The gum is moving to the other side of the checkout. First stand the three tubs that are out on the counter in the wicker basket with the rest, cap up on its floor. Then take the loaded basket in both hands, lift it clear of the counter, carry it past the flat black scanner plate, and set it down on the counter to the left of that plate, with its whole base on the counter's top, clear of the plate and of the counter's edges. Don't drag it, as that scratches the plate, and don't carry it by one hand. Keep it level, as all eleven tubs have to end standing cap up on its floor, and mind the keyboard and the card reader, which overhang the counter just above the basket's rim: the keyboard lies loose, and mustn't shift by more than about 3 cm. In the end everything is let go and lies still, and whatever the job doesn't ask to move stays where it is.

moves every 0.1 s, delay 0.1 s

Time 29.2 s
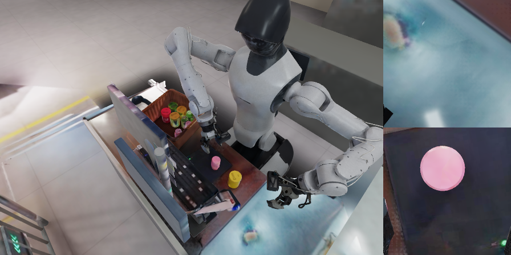C550 R527734400529586457416501445079e482631483 L576716334444582512521500598091e675677371

R519508484500496500500 L504497493
R524510479500495500500
R529512475500494500500
R520508485501496500500 Le502492500
R520508485501496500500 Le503491500
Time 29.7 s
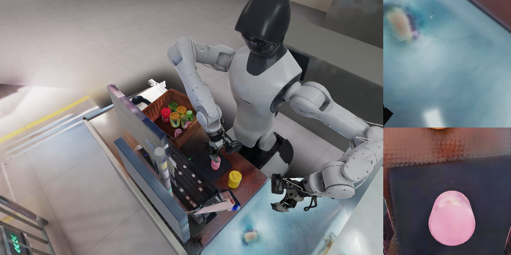C550 R537739390531586460421501439079e486636469 L578714332444582511519500598091e675676371

R523510480500495500500
R526511479500494500500e511518475
R520509485500495500500e508516483
R515510489500497499500
R511512492500497500500
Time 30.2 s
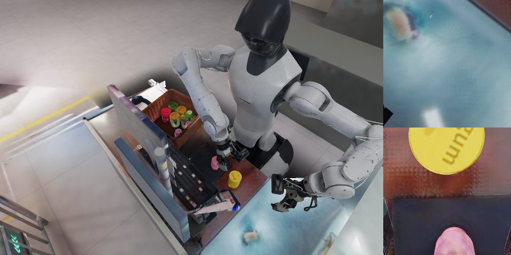C550 R546743382533587463425500434079e491641460 L578714332444582511519500598091e676674371

R509512494
R507511496
R505509496500498499500
R504507496
R503506497
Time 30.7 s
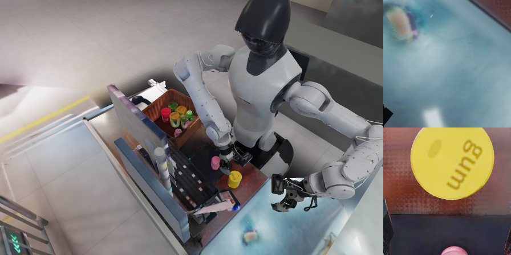C550 R549748379535587464427500431079e493645455 L578714332444582511519500598091e676674371

R504505498 Le502494500
R504505497 Le502494500
R503505497500499500500
R502505498
R502503499
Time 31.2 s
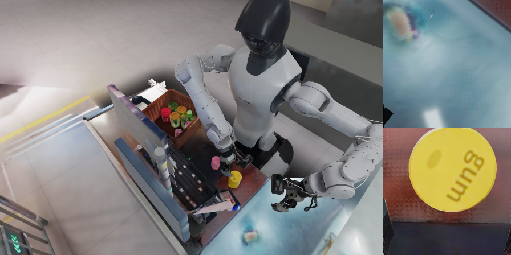C550 R550750378535587464428501431079e494647454 L578714332444582511519500598091e676673371

R502501499
hold
hold
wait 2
R503508496500499500519
R505513494499500500519
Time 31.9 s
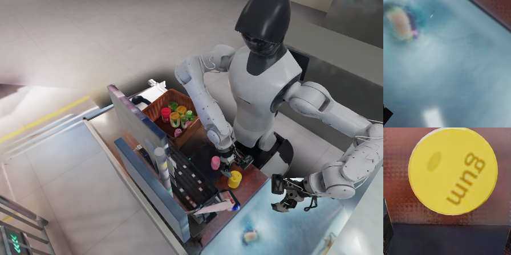C550 R550751378535587465428500430082e495648453 L578714332444582511519500598091e676673371

R505514495500500500512
R505512497
R504510496
R503509497
R502508497
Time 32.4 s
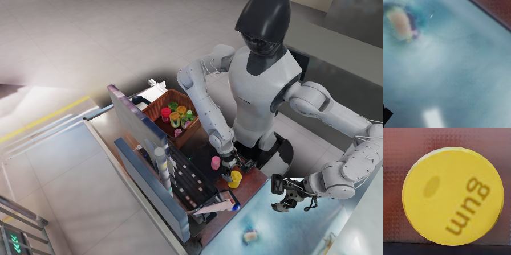C550 R553757375535587465429501430097e497653450 L578714332444582511519500598091e676673371

R502507498
R502506498e506500496
R501505498e507499496
R500505498
R500503498
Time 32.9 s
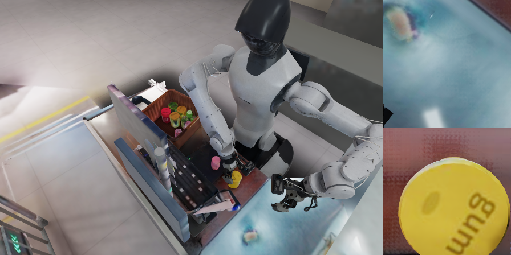C550 R554760374535587465429501430097e499654448 L578714332444582511519500598091e676673371

R501502499
hold
hold
hold
hold
R499500500500500500460
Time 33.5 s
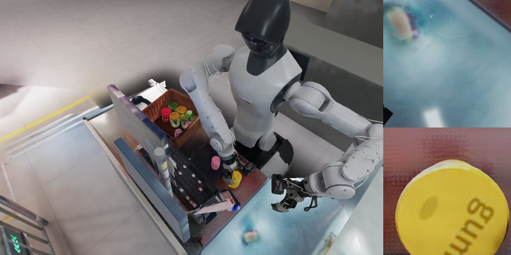C550 R554760374535587465429500430097e500654447 L578714332444582511519500598091e676673371

R499500500500500500460
R500500500500500500460
R500500500500500500460
R500500500500500500460
R499500500500500500460
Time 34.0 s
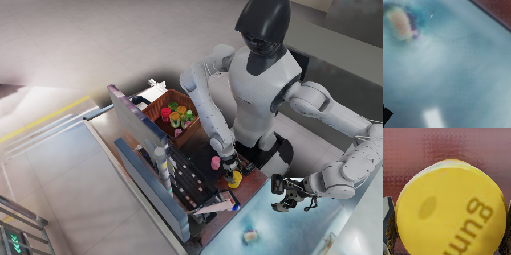C550 R554760374535587465429500430071e500654448 L578714332444582511519500598091e676673371

R499480500
R500460500
R497442499500505500490
R494438500501509501490
R480447512502513502490
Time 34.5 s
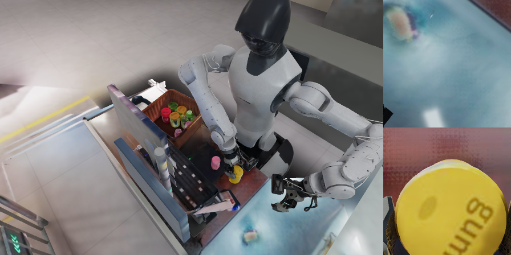C550 R554746375533588465425502434071e498645452 L578714332444582511519500598091e676673371

R468458523502516502490e477471536
R465472526502514502490e475481536
R471478522501510500490
R473482521501510500490
R480487514500507501490
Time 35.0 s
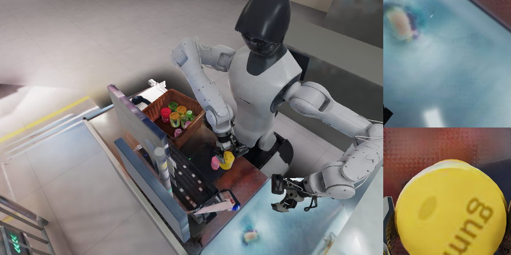C550 R540731386523590463412503452071e490633466 L578714332444582511519500598091e676673371

R480488515500507501490
R476487519501509501490
R471484522501510501490
R480488514500507501490
R480488514500507501490
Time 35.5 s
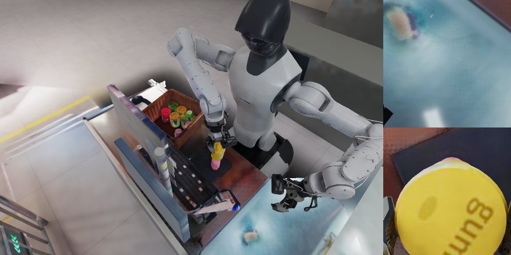C550 R529724395516591461406502466071e485628480 L578714332444582511519500598091e676673371

R476487519501509501490
R471484521500510501490
R480488514500507501490
R481488515500507500490
R477486519500509500490e493500532
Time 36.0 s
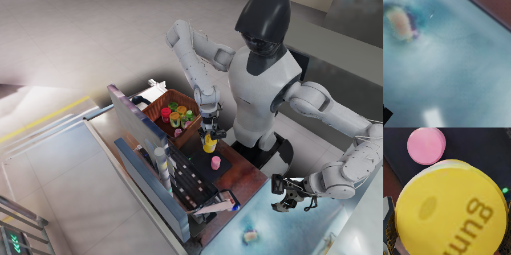C550 R519720403510591461402502478071e483625491 L578714332444582511519500598091e676673371

R471484522500511501490
R481488514499507501490
R481488514499507501490
R476487519499509501490
R472485522499511501490
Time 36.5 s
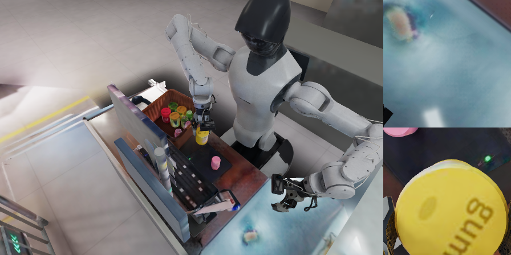C550 R507714414502592460400500495071e481625506 L578714332444582511519500598091e676673371

R481489514499507500490
R480491514499507500490
R475492520499509501490
R471491523499511501490
R481493515499507500490
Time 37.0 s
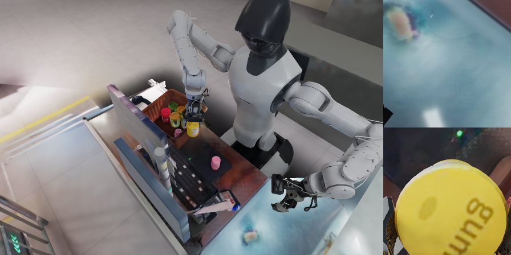C550 R497710422496592460400499508071e481627519 L578714332444582511519500598091e676673371

R480495515498507500490e499513526
R475497520498509501490
R472498524498511500490
R482498516498507500490
R481498515498507500490
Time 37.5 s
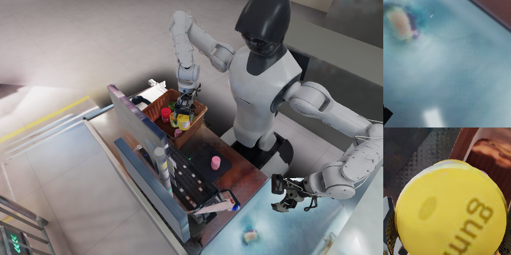C550 R485709432489591460403499523071e482633533 L578714332444582511519500598091e676673371

R476498520498509501490
R471498523498511501490
R482498515498507500490
R481498515497507500490e503526521
R475499520497509500490
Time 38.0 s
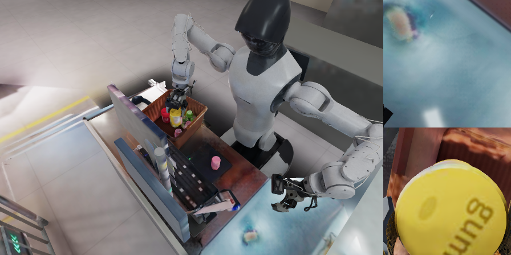C550 R474709441483590460407498536071e484642544 L578714332444582511519500598091e676673371

R473500522497510499490
R482499514497507500490
R482501513496508500490
R477504518496509500490
R478505517496510499490
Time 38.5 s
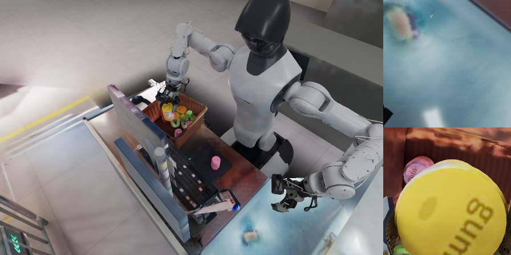C550 R462711452475589461413497549071e486660553 L578714332444582511519500598091e676673371

R486503509495507499490e507547504
R492508504496504500490
R496514503498503500490
R500515502
R499511501499502499490
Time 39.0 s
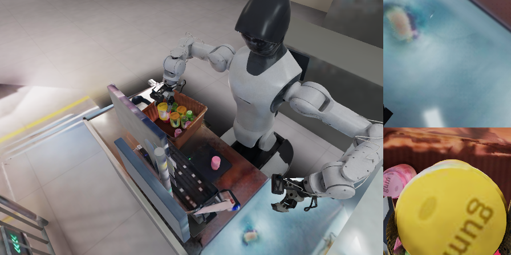C550 R456716456471587460418499557071e489679556 L578714332444582511519500598091e676673371

R499509501
R499507501e503497504
R499506501499501500490e502494504
R498505502
R499505501
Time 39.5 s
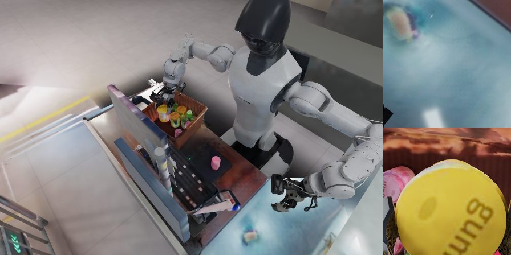C550 R456720457471587460419501559071e491680557 L578714332444582511519500598091e676673371

R499504500
R499503500500501500490
R500502500
hold
hold
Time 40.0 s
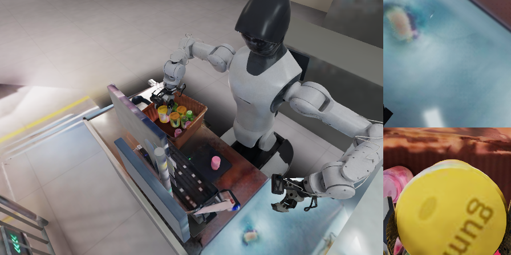C550 R456722457471587460420501560071e491681557 L578714332444582511519500598091e676673371

hold
R499513500
R499528500499500501490
R502539501
R503540501
R502533502
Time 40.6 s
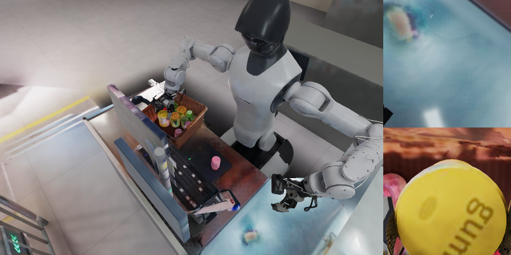C550 R455732457469586459420500560071e493683558 L578714332444582511519500598091e676673371

R502532502
R502531501
R502529501
R501519501
R500513500
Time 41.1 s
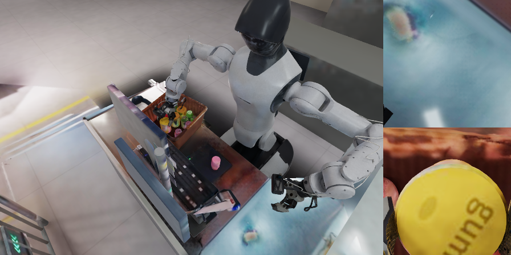C550 R455747457470586459420501560071e494684558 L578714332444582511519500598091e676673371

R499512499
R499512500
R499509500
R500507499
R500506499
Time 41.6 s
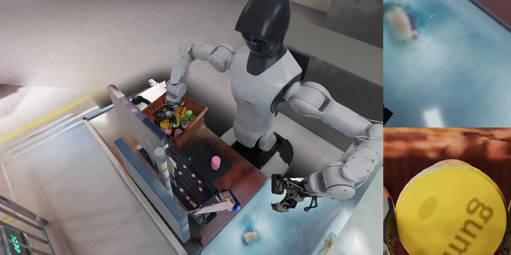C550 R455753458470587460420500560071e493685558 L578714332444582511519500598091e676673371

R500505499
R500504499
R500504498
R499504498
R499502498
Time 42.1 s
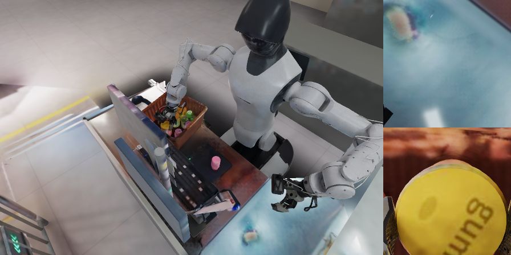C550 R455756458470587460420500560071e493686557 L578714332444582511519500598091e676673371

hold
hold
hold
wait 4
R500500500499500500514 L500500500500500500488
R500500500499500500509 L500500500500500500488
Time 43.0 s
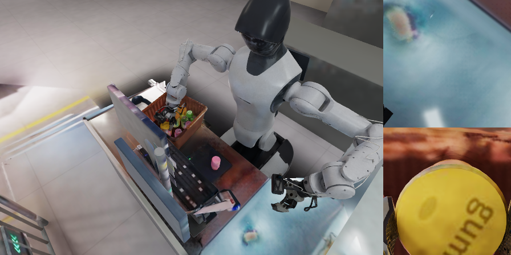C550 R455756457470586459420500560071e493686557 L578714332444582511519500598089e676673371

R501500501500501500507 L500500500500500500492
hold
hold
hold
hold
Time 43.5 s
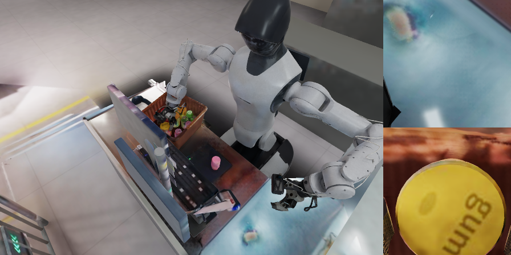C550 R455756457469586459420500560079e494686558 L578714332444582511519500598080e676672371

R501486502 L491504511499501498500
R502471502 L483509522497502495500
R500470501 L483510524497504495500
R501471502 L484510524498504495500
R502468503 L482512526498503494500
R501463501 L480513530497504493500
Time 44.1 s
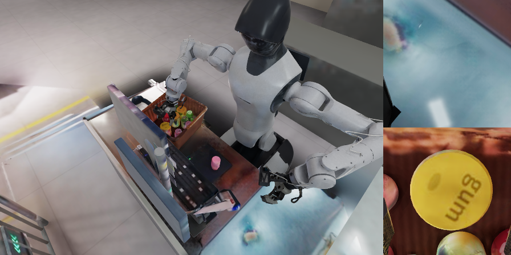C550 R456744458470586460420500560079e495684559 L570718341450586509522503598080e673666367

R500477500 L489509519498503495500
R501480499497495499500 L489509519498504495500
R503476500496491497500 L483511523498503495500
R500470501495491497500 L481514530497505493500
R501473498495491498500 L482515530498505492500
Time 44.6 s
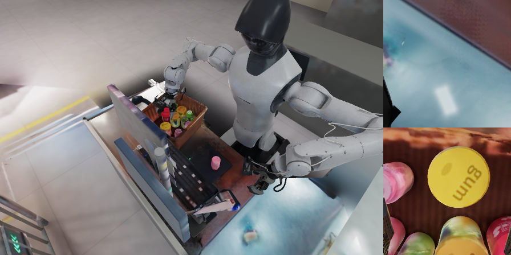C550 R458731458476586454415505553079e498687560 L561723352458591507527505596080e664650361

R503476494494490498500 L482514530498505493500
R506478494494490498500 L481513528497505493500
R509482489493490498500 L481513529498505493500
R514487484493490498500e496491501 L480513530498505493500
R516490483494490498500e495488501 L481512528498504494500
